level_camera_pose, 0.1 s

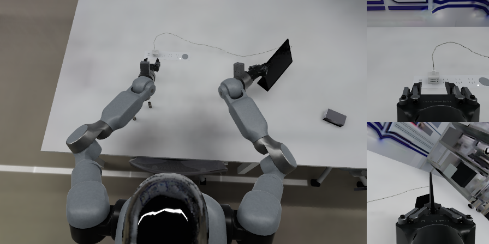R 427 1035 687, 75 24 61, 62 -56 -55, 7. L -157 1155 791, 4 50 86, 100 0 -5, 52. Camera 1240, 1 94 35, 100 -1 0
R607759422575524561562444445007 L461789448504550586600500495052

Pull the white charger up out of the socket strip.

R607759422575524561562444445000 L461792452504550586600500495052
